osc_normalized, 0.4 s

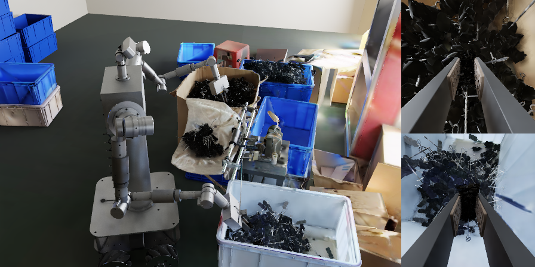R 471 -484 -98, 60 -8 -80, -15 -99 -2, 19. L 561 520 -3, 27 -26 -93, -71 -70 -1, 19. Camera 109 -1553 1178, 11 82 -56, 99 -14 0

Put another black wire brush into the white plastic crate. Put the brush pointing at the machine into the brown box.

[0.077, -0.037, -0.370, 0.055, 0.337, -0.158, 0.13, 0.012, 0.000, -0.203, -0.002, -0.004, 0.000, 0.00]
